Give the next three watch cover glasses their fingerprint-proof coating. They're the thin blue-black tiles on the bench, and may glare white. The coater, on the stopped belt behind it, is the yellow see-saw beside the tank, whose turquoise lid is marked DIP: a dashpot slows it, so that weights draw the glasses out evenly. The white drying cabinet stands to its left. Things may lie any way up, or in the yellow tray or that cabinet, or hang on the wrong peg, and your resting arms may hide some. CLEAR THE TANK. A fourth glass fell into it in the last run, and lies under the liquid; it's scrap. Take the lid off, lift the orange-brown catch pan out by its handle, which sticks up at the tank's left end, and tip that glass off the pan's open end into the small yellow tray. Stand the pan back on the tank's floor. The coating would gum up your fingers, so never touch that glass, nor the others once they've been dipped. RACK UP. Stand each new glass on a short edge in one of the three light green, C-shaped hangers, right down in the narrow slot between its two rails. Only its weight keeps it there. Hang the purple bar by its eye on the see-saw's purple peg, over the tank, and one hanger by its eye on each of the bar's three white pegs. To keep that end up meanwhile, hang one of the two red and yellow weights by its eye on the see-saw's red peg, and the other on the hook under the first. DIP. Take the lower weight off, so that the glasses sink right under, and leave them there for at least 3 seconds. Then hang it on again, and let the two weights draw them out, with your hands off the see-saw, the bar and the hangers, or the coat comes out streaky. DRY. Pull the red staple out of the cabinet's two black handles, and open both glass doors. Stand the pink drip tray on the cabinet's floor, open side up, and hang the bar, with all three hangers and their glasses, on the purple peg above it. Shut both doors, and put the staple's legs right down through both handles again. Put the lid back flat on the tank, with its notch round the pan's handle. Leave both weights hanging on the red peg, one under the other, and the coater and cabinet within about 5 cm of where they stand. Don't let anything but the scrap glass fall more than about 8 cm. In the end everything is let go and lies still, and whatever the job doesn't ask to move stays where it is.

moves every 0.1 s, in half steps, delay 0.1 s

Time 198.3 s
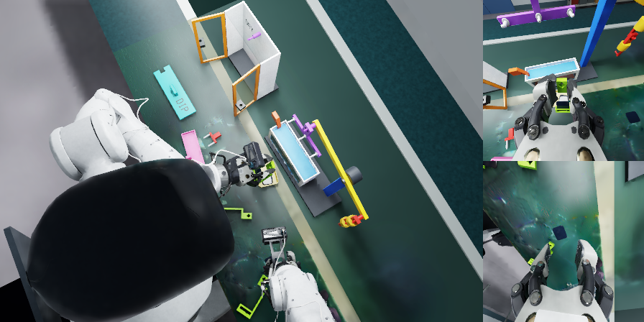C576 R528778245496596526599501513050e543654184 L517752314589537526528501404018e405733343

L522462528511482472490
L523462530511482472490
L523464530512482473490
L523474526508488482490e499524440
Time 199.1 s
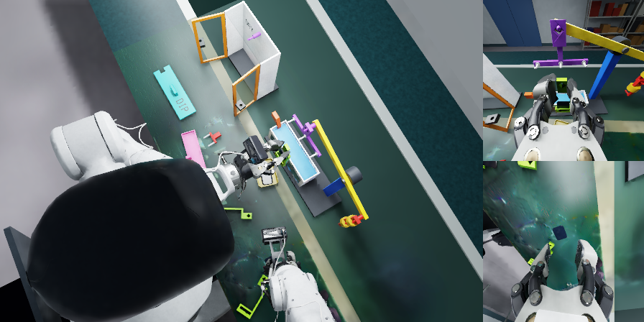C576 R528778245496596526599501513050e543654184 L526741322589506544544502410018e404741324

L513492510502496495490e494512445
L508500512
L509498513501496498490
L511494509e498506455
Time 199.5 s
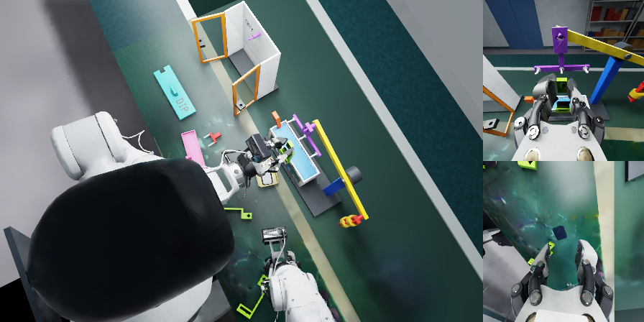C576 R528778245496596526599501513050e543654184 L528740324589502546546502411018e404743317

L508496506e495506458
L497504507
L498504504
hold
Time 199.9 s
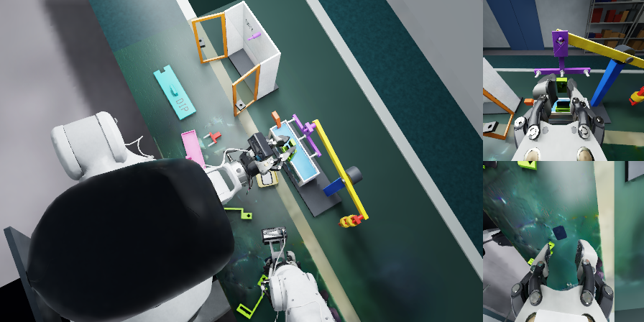C576 R528778245496596526599501513050e543654184 L530739325588501547547502412018e404744313

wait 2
L505500504499500497490
L510500507
L514500508501498498490e507504466
L512496508e507504457
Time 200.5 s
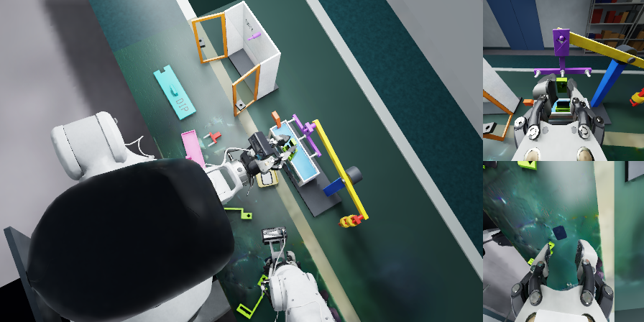C576 R528778245496596526599501513050e543654184 L531739326588500547547501412018e405744312

L509502509
L511502509
L514500508
L512500508e509502480
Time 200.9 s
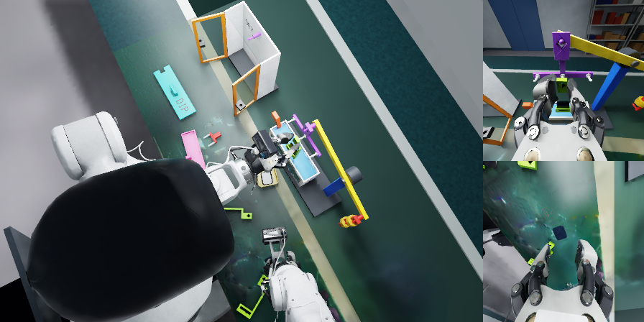C576 R528778245496596526599501513050e543654184 L533739327588500547547501412018e406745307

L513500506e508502477
L511502509
L512500508
L514498508
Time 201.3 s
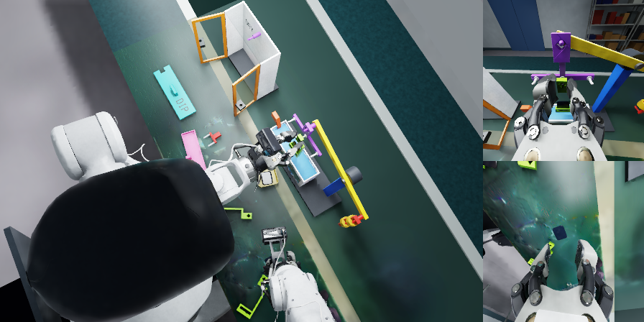C576 R528778245496596526599501513050e543654184 L535739328588500548548501412018e408745305

L511500505
L505502502
L502504501
L502504501
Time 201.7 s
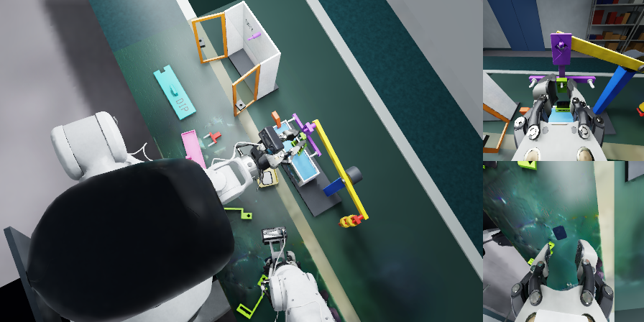C576 R528778245496596526599501513050e543654184 L537739329588500548548501412018e410745305

L502504501e501500487
Le501500487
hold
hold
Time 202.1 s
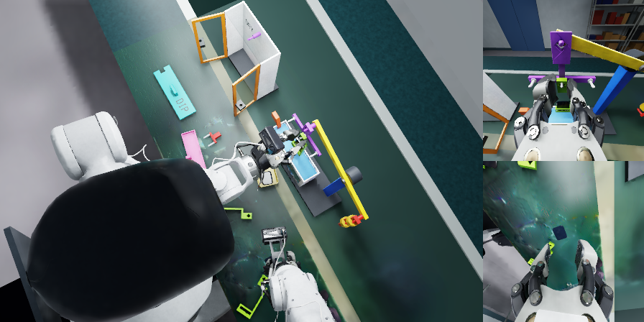C576 R528778245496596526599501513050e543654183 L537740330588500547547501412018e410745304

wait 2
R516500479 L500500500500500500518
R533500458 L500500500500500500518
R545500444 L482500487500500500514
R551498442 L464500477
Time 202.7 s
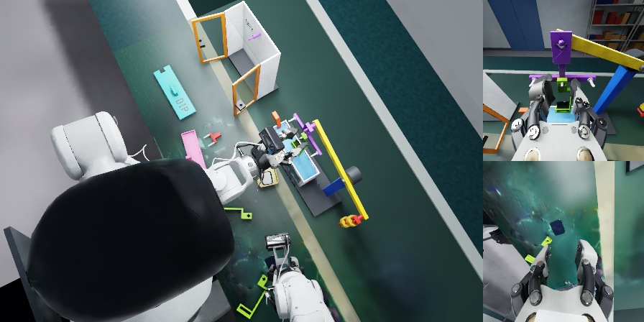C576 R531778239495596526599501514050e542653179 L537740329588500548548501412033e409745304

R547498445e479500440 L458500472
R529500469e487504461 L463490479498514505500
R510500492 L467478481495526511500
L478468495495530515500
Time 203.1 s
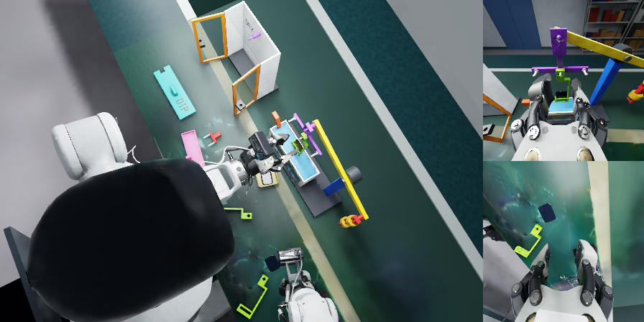C576 R538778231496596526599501513050e539653170 L530739325591503541541501409034e401743305

L491468500494532517500
L494472504495528520500
L495478502495526524500
L494488495496522527500
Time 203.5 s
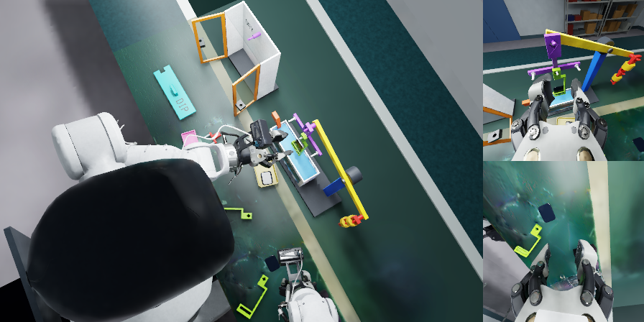C576 R538778231496596526599501513050e539653170 L527735324596521519520500402034e396741316

L494492495498520528500e526502534
L492502488497518531500
L492504490498514532500
L492510483498512532500
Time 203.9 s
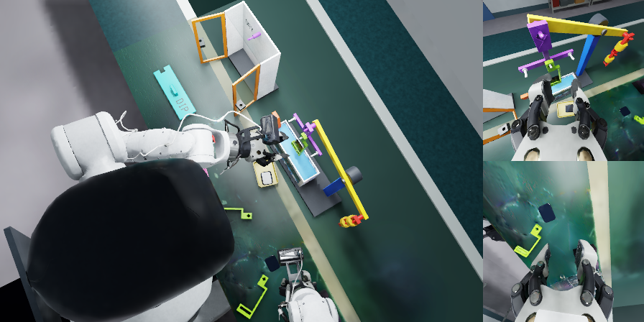C576 R538778231496596526599501513050e539653170 L525736323590544505506499400034e402741323

L491514481498510534500
L489520475499510535500
L490524473499510535500
L488528473499508535500
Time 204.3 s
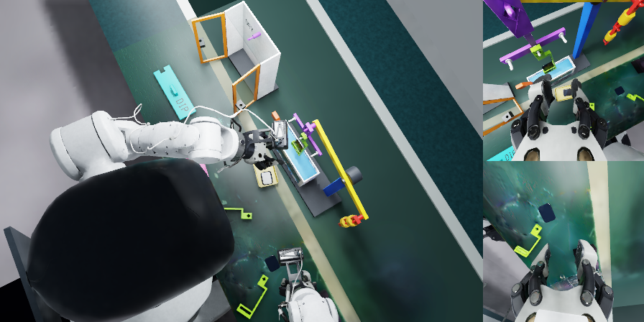C576 R538778231496596526599501513050e539653170 L523739319575566498499498400034e414741330

L489530471501506536500e580426647
L488534468500506538500e592368707
L482542492510506540500e600352671
L485540489511504538500
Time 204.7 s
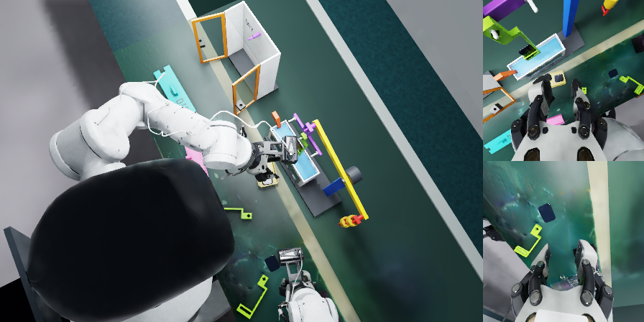C576 R538778231496596526599501513050e539653170 L520746311553584492495494400034e430728351

L485542480508502536500
L483546475507502538500
L482548472505502537500e589430503
L482548472505502537500
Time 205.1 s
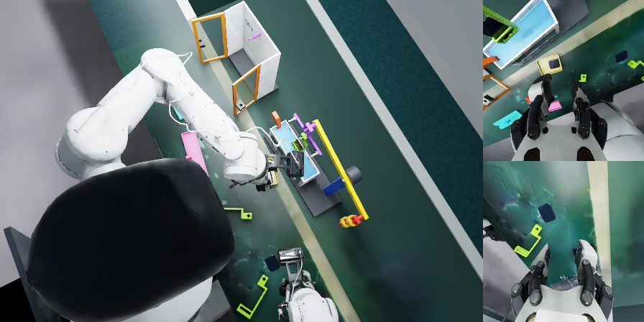C576 R538778231496596526599501513049e539653170 L517755305527596493495495400034e449710362

L484550473505500537500
L480556467504500539500
L479558469505500537500
L489536482503498523500
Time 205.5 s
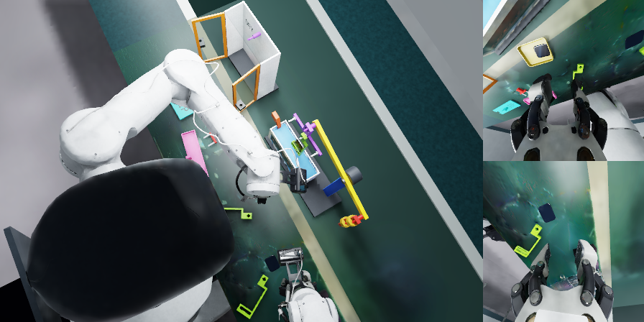C576 R538778231496596526599501513049e539653170 L514765298500600495495495400034e464703356

L489536482503498521500
L480548471502498529500e547494455
L482542476502500525500e540492461
L490540484503500521500
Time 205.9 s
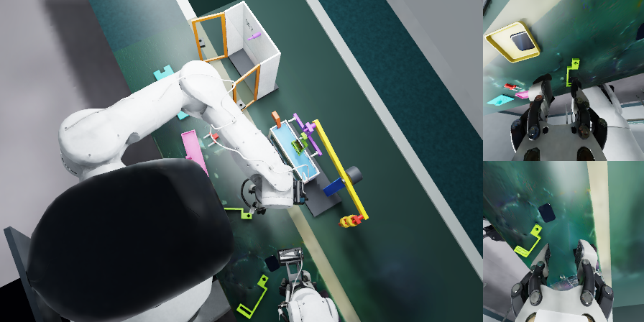C576 R538778231496596526599501513049e539653170 L511774292481598495497495400034e472703349

L488542479502500525500
L481542474502498525500
L489526486502498514500e525492470
L491520491501500512500e522488475
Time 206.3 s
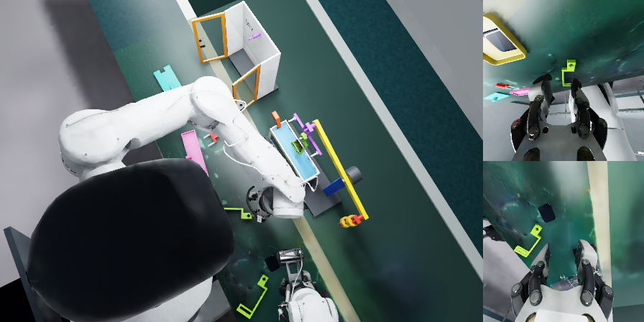C576 R538778231496596526599501513049e539653170 L510782287466594496499495400034e478704340

L496520494504500511500
L495522491503500512500
L492518490501500512500
L492516494500498509500e516488479
